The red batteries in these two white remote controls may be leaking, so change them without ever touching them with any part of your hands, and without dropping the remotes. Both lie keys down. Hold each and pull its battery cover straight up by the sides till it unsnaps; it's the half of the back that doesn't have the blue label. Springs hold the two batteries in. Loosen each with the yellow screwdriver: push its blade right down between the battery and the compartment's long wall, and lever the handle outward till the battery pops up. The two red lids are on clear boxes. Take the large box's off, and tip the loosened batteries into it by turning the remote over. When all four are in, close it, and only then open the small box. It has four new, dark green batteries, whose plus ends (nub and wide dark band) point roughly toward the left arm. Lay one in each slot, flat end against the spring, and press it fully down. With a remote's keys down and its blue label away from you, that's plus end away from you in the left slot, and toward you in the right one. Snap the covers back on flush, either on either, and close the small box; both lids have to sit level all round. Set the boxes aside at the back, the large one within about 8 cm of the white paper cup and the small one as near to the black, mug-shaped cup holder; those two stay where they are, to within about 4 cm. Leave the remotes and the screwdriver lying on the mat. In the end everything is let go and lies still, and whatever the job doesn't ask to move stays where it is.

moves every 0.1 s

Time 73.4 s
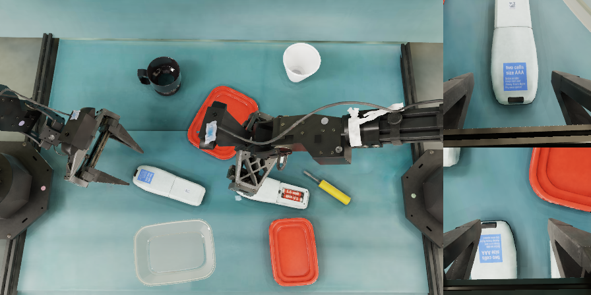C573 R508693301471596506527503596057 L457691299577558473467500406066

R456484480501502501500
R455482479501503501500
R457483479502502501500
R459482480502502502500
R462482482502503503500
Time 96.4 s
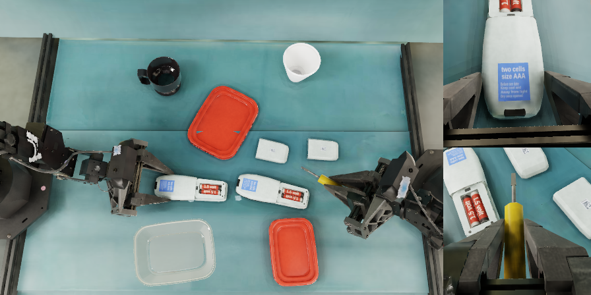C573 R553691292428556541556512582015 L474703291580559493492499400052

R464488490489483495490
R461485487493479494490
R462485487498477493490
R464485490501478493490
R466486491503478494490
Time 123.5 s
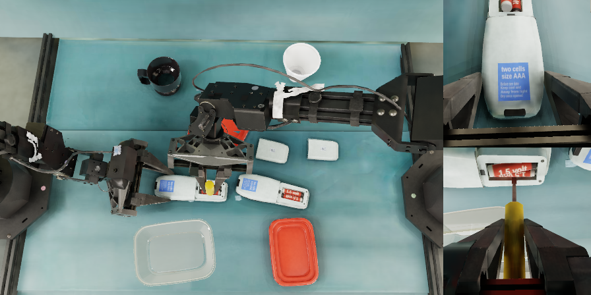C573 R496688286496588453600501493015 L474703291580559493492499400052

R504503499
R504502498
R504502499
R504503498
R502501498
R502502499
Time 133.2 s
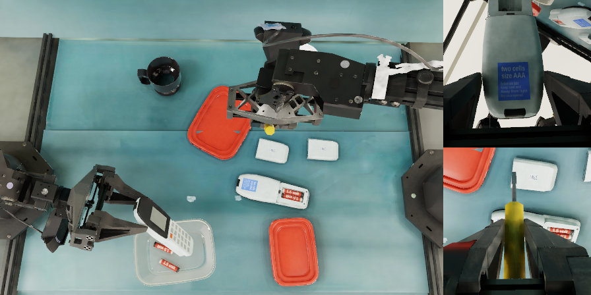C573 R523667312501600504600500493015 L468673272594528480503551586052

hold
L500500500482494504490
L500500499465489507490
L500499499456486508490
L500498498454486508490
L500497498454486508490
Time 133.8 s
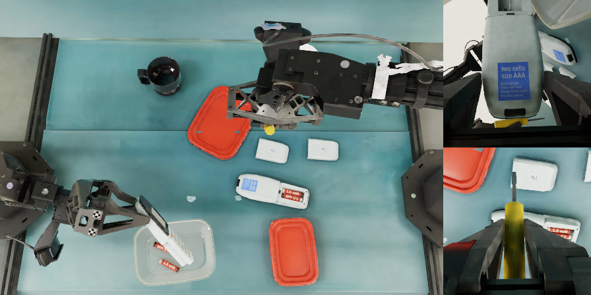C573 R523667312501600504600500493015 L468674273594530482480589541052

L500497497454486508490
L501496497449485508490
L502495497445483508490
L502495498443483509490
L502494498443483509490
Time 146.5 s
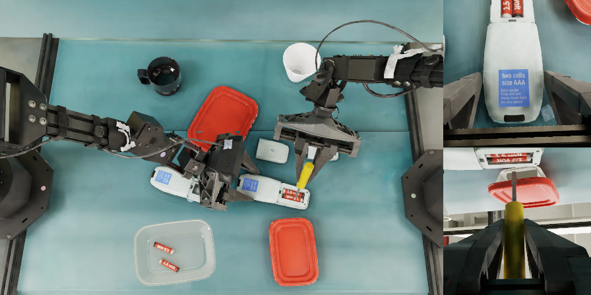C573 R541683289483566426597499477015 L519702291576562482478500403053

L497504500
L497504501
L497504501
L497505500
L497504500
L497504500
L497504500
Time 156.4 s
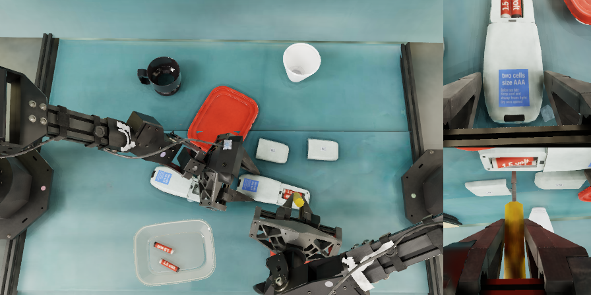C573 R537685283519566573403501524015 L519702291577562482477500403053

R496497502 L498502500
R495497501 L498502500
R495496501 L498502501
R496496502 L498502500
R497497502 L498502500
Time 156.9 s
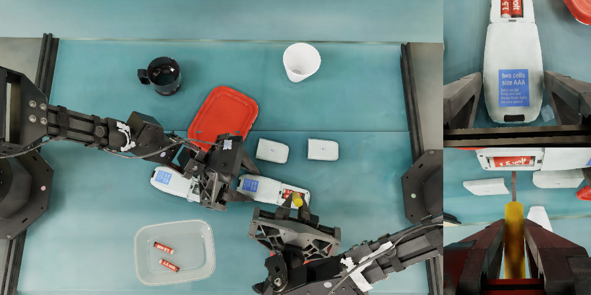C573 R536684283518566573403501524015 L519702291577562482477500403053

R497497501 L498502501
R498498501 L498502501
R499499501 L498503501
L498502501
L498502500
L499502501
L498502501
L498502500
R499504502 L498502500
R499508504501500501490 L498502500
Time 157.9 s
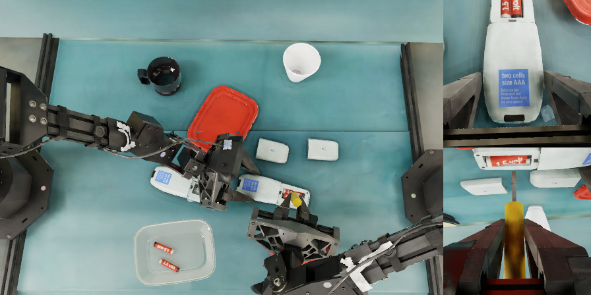C573 R535684283517566573403500523015 L519702291577562482477500403053

R500509503 L499502500
R501511503 L498503500
R503509503 L498502501
R504508503 L498502501
R505506505 L498502501
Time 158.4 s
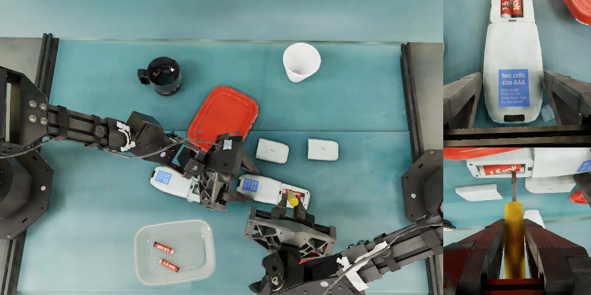C573 R534686283516566573403499523015 L519702291577562482477500403053

R505506506 L498503500
R505505509494500501490 L498502500
R506504512487500502490 L498502501
R506504512489501501490 L498502500
R506505513488502502490 L498502501
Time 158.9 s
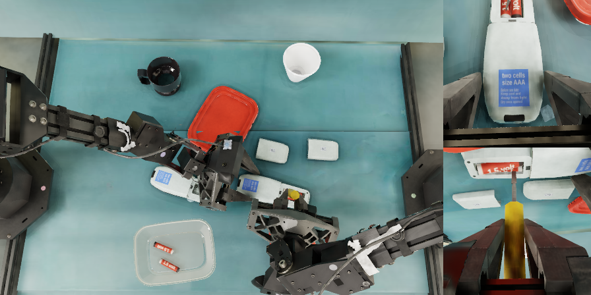C573 R534686285513574566402498521015 L519702291577562482477500403053

R507507512487502501490 L498502500
R506507512488502501490 L499502500
R507509511488503501490 L498502500
R507509510487502501490 L498502500
R506505506487501502490 L499502501
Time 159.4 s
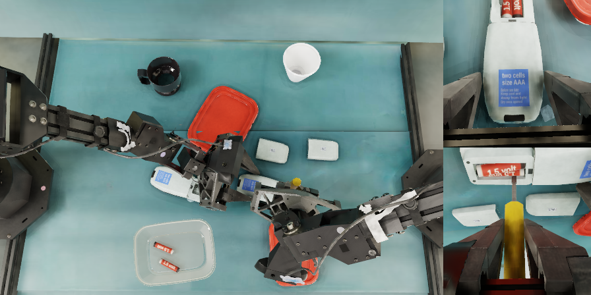C573 R536688289511586551403499522015 L519702291577562482477500403053

R505502504492501502490 L498502501
R504503502496501501490 L498502501
R504502500 L498502500
R504503501 L498502500
R504502501 L498503500
R504502501 L499503501
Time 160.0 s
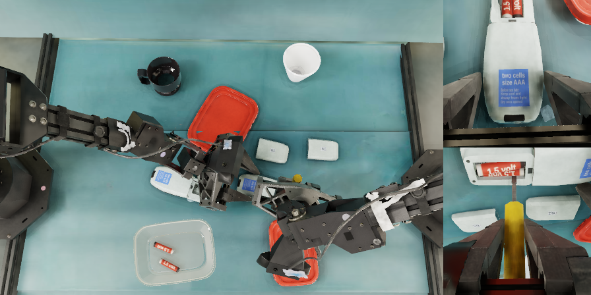C573 R536688290509588546403498523015 L519702291577562482477500403053

R503502501 L498503500
R502502500 L498502501
R502502500 L498502500
R502501500 L498502500
R502501500 L498502500
R502502500
R502502500 L498502500
R502501501 L498502500
R502501500 L498502500
R502501501 L498502500
R502501500 L498502501
L499502500
L498502501
R502502502495501500490 L498502501
R502501504490501502490 L498502501
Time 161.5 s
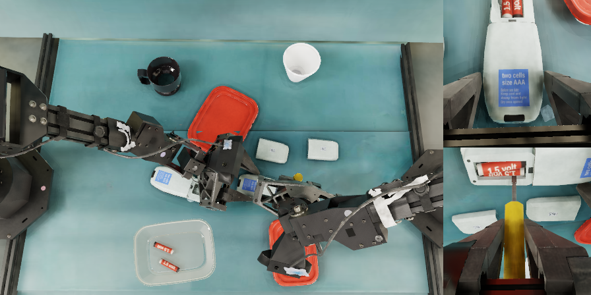C573 R536688290508590543403498523015 L519702291577562482477500403053

R502502505487500502490 L498502500
R502502505487500503490 L498502500
R501502505487500503490 L498502500
R502503505487500503490 L498502500
R501502505486501503490 L498502501
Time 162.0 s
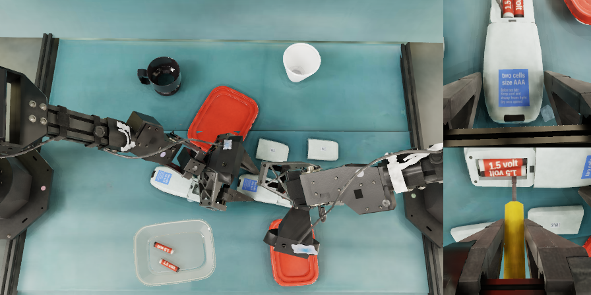C573 R537689293504597523403498523015 L519702291577562482477500403053

R501502505486500503490 L498502500
R501503504486500503490 L499502500
R501503504487500503490 L498502500
R501503504487501503490 L498502500
R500503504487500503490 L498502501
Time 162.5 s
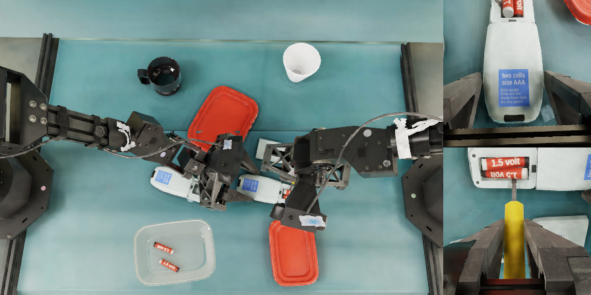C573 R538690295500600502403499523015 L519702291577562482477500403053

R499502503492500502490 L499502501
R498500501496500502490 L498502501
R498491505 L498502500
R500482510 L498502500
R499473510 L498486500
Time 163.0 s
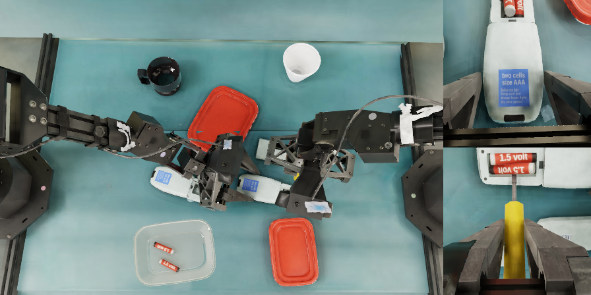C573 R540689296501600495403502524015 L518702291576562482477499403053

R495467507 L498470500
R495463513502500503490 L500467501
R496459520502499504490 L504467501502501496490
R497460524502499504490 L507468500501501495490
R500463528502500504490 L494468494498500493490
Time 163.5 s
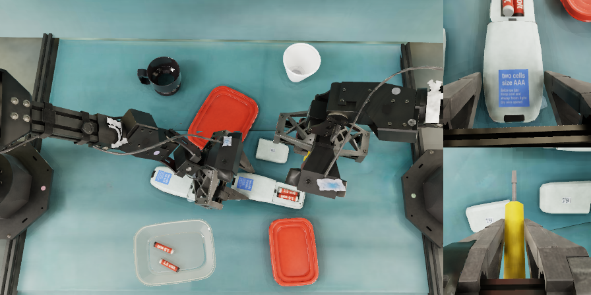C573 R543676303501600495403502524015 L515698291573566482478498403053

R501467529502500503490 L482466489495499491490
R503468532501500503490 L474465485492498490490
R499476522502499503490 L485469489494498491490
R494483511502499504490 L484470487495498491490
R492489502502498504490 L478470485495498490490
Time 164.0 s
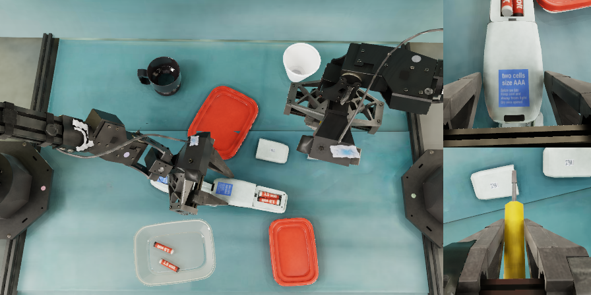C573 R547670312501600495403503525015 L503692287577560480480492402053

R491490501502499503490 L472468483495497488490
R491490502502499504490 L484473488496498490490
R491491501502499503490 L483475489497497490490
R493493501501499503490 L478474488498497489490
R495495499 L472471484498497487490
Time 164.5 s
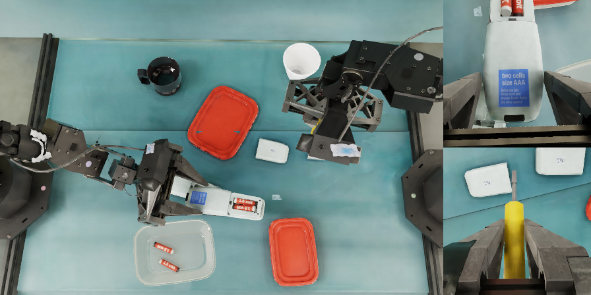C573 R545668313499600496403500524015 L491687282583552481483491402053

R498498500 L482476488498498490490
L481477489499499490490
L477476489500499489490
L473475486501499488490
L481479488500499490490
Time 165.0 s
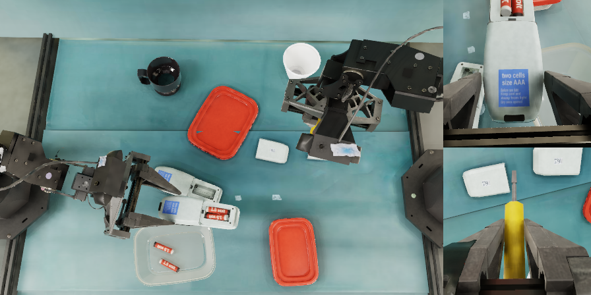C573 R544667313498600496403499524015 L478681276589543482483494402053

L485481491500499491490
L487483493501500492490
L488483493501500492490
L490485492501501492490
L492486494500500493490
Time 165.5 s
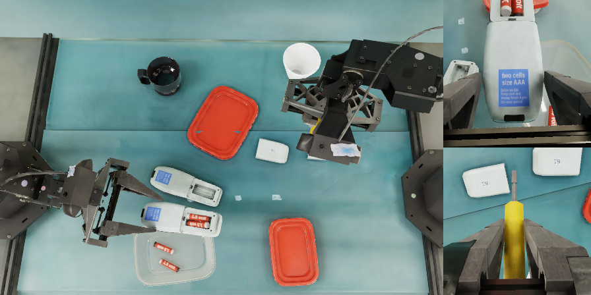C573 R544667312498600496403499524015 L471678273591537483483497402053

L495487495500500494490
L496488496500500494490
L496488496500501494490
L496488496500501495490
L496489496501500495490
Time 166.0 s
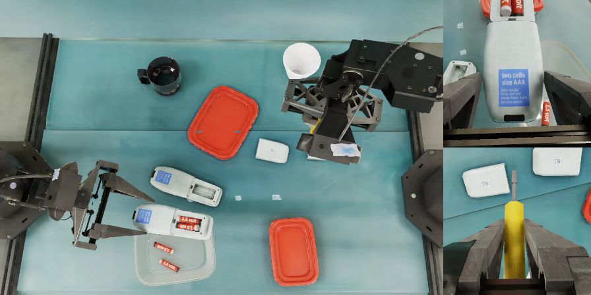C573 R544667312498600496403499524015 L468677272593534483482499402053

L499490497500500496490
L502491497499500496490
L504492500499500497490
L503493500500500497490
L504493500500500497490
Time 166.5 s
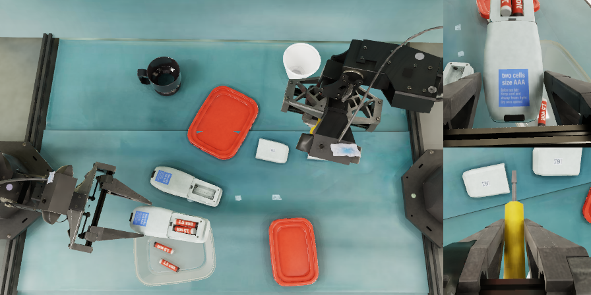C573 R544667312498600496403499524015 L467676271593533482481500402053

L504493500499499497490
L504493500
L503495500
L502496499
L502497498
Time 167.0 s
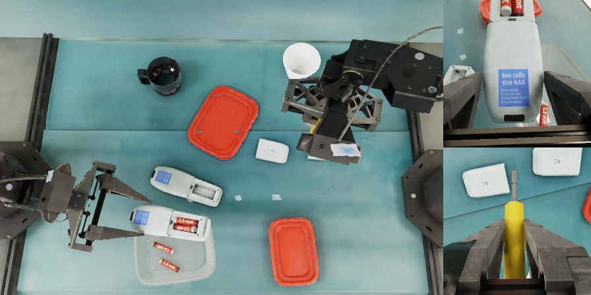C573 R544667312498600496403499524015 L467675272593531483482499402053

L502497499
L502497499
L501498499
hold
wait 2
L500500499522507496490
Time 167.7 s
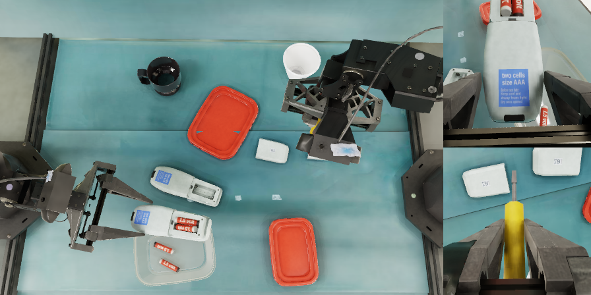C573 R544667312498600496403499524015 L468674272594530483481504402053

L500500500543514492490
L500501499554517490490
L500500500556517490490
L500501500556517490490
L500501501556517490490
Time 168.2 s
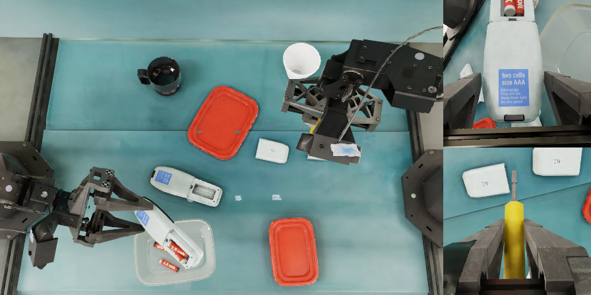C573 R544667312498600496403499524015 L468674271594529482466580450053

L500501501556517490490
L500501501556517490490
L499502500551516491490
L500503501547514492490
L499504501546514492490
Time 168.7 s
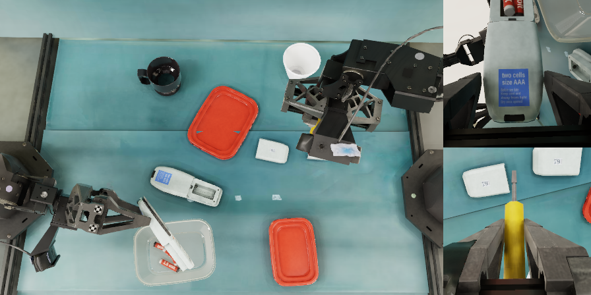C573 R544667312498600496403499524015 L468673271594528481481590538053

L499505501545513493490
L498504502545513493490
L498505502545513493490
L498505502528508496490
L498506502511503500490
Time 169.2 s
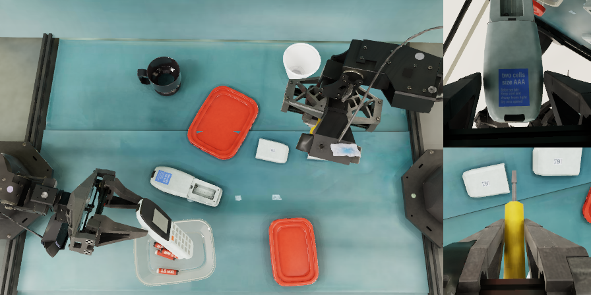C573 R544667312498600496403499524015 L469672271594527479504552585053

L497506502
L498506503
L498506503
L498505503
L498505503
L498505503
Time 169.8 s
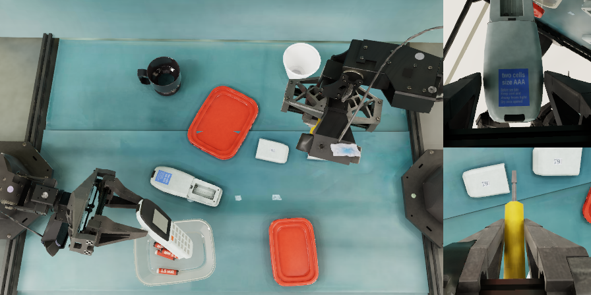C573 R544667312498600496403499524015 L468673271594528480503551586053

L498504502
L498503501
hold
hold
hold
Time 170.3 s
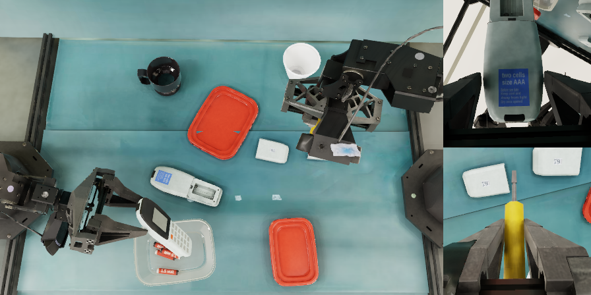C573 R544667312498600496403499524015 L468674271594529480502551586053

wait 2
R501502498499506504490 L500500500482494503490
R501504497498513509490 L500500500464489506490
R503507494496518511490 L500499499455486508490
R505509494495520511490 L500500499454486509490
R506510494495520511490 L500500499454486509490
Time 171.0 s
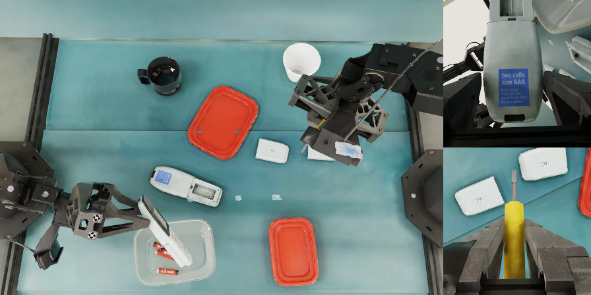C573 R544668311483598495411487543015 L468675272594529481480589541053

R506510494494520511490 L501497498454486508490
R504509494494520511490 L501496498450484508490
R505510494494520510490 L501496498445483509490
R505511493493520510490 L502495497443483509490
R505512494493520510490 L502495498443483509490
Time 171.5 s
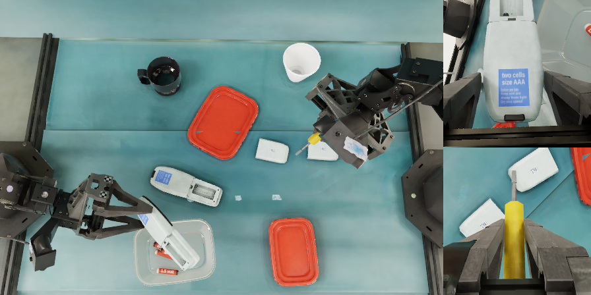C573 R546671309464593496431477568015 L467675272594531482465581454053

R505512494493520510490 L502494499443482509490
R505512494493520510490 L502495500443482509490
R505512494492520510490 L502495500444482509490
R505511495492520510490 L503494500444482509490
R505511495492518508490 L516495506464488508490
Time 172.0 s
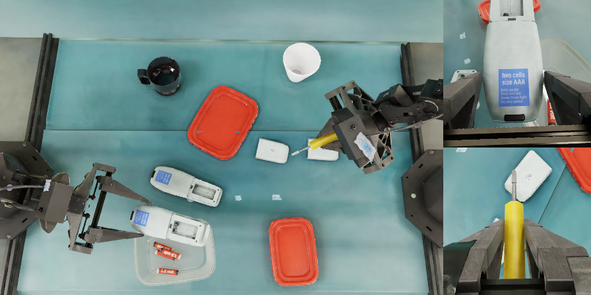C573 R547673307448586500457474587015 L467676271593532482479506402053

R505512495493517507490 L530496513484494507490
R504511495493514506490 L537495517495498506490
R504511495493513506490 L539499516499500506490
R504510494493513506490 L540503515500502506490
R504511493493513505490 L540503515500503505490
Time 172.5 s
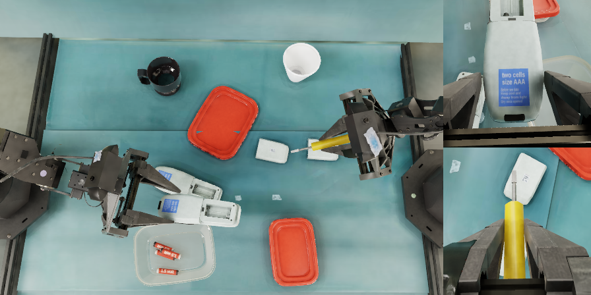C573 R549675306439579505480479596015 L481678278589542481484491402053

R504511493493512505490 L540504517501504505490
R504512493493512505490 L541503517503505504490
R505512494493513505490 L540503517503505504490
R505513493493512505490 L540503517505505504490
R505513493493512505490 L541503517506506503490
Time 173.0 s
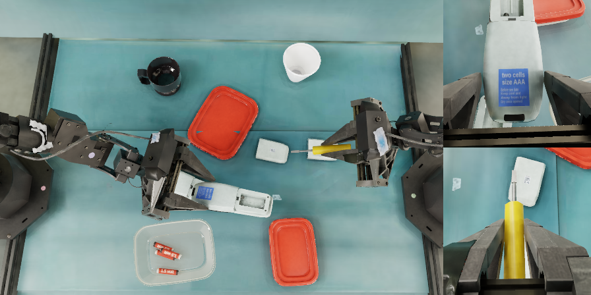C573 R550678304433573511501486599015 L497683284583551476479489403053

R506514494492512505490 L541502517507506503490
R505513494492512505490 L541502518508505503490
R506513494492513505490 L542502519509505502490
R506514493492512504490 L541502519510506502490
R507514493493511504490 L533510517509504502490
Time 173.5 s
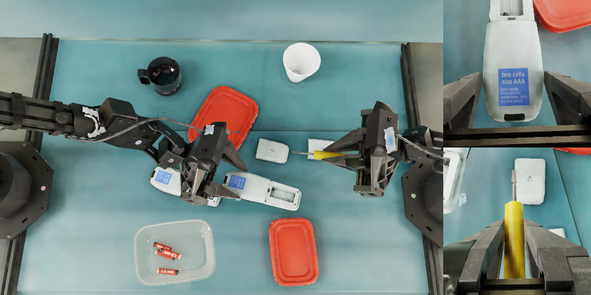C573 R551680302428567516520499598015 L512690291575560475472495404053

R507515493493512504490 L527518513508504502490
R507514494493512504490 L522522510507503503490
R509517493491514504490 L516513507505502500490
R510520492490517504490 L512503505503500498490
R512523490490518504490 L509499504502499497490
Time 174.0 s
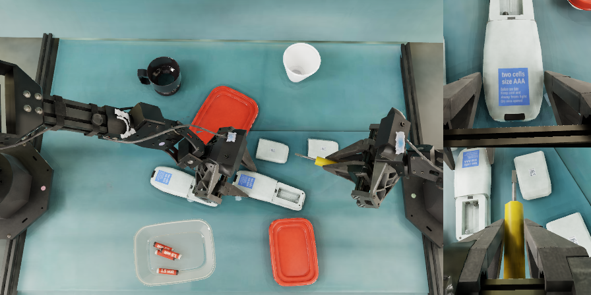C573 R552684299424561523540516590015 L516701293571566476469498405053

R514525489491519504490 L509499504502499496490
R517529488498518504490 L508498503502500496490
R518530489506516503490 L507498502
R514521494509509501490 L504499502
R512516499515505500490 L503498503
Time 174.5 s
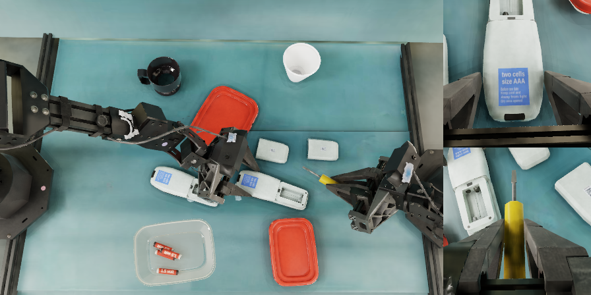C573 R556693292427556539559522578015 L518702293573564476469499405053

R511515503520504500490 L503498502
R508516499520500498490 L503498503
R506514499516498497490 L503498502
R506513502511499497490 L503498502
R505511503509499497490 L502499502
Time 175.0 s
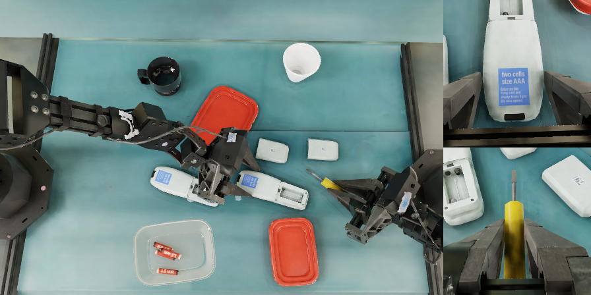C573 R558700291429549551560504580015 L518702293573564476469499405053

R504508503507499497490 L502499502
R504506504504499498490 L503498502
R504507504503499499490 L502499502
R504507504 L502499502
R504506503503499499490 L502498502
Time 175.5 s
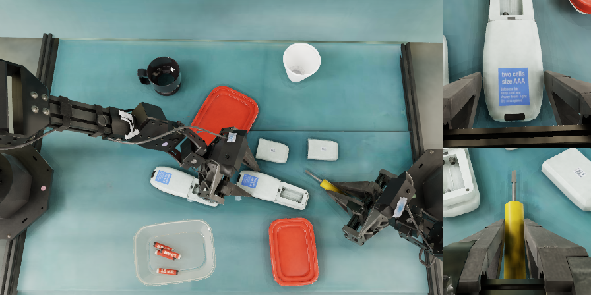C573 R558703291430549552560502580015 L518702293573564476469499405053

R504505503503499500490 L503498502
R503503503 L502499503
R504501504 L502499502
R504500504 L502498502
R504500504 L502498502
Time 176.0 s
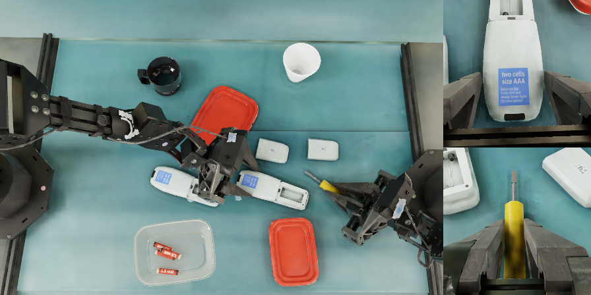C573 R558704291430548552560502580015 L518702293573564476469499405053

R504500504 L502498502
R504500504 L502499502
R503500503 L502498502
R503500504 L502498502
R504500504 L502498502
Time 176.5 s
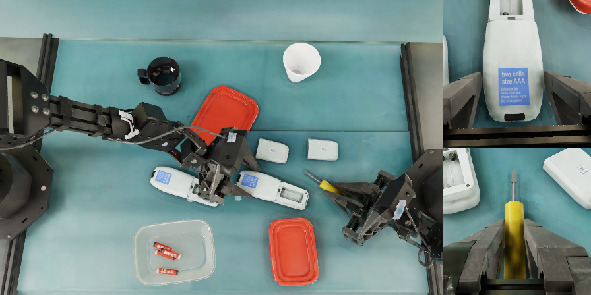C573 R558704291429547552560501580015 L518702293573564476469499405053

R503500503 L502499503
R502500503 L503499502
L502498502
L502498502
L502498502
L502498502
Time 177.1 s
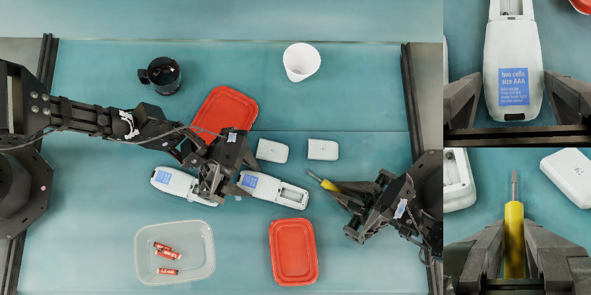C573 R559704292429547552559500580015 L518702293573564476469499405053

R500500500500500500518 L502498502501500500514
R500500500500500499518 L502498502501500500514
R500500500500500500515 L502499503502500500512
L504493503
L504492501
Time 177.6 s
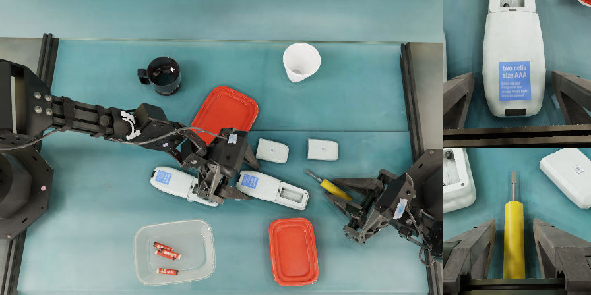C573 R559704292429548552559500581032 L518704294572566476469500405065

L504491501
L504492500
L503493500
L503493500
L503494500
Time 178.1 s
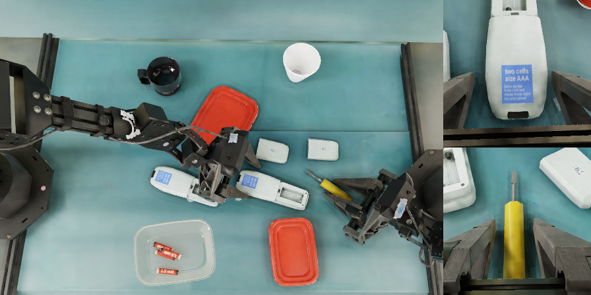C573 R559704292429548552559500580032 L518703294572565477469500405066

L501496500
R500481500 L493478502
R500461500 L486460505
R492466495493498498500 L472464504504496501500
R484482490486497497500 L461481503508492502500
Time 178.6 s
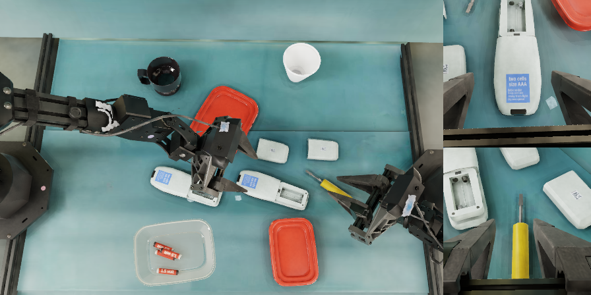C573 R558694291429551549557501582032 L514689296574564481472504404066

R482493491486497497500 L461495499509491504500
R477494486489493496500 L459498493508491505500
R472493481492489496500 L457498494508491506500
R469491480493488496500 L456498495508491506500
R470491481495486496500 L456498496508492507500
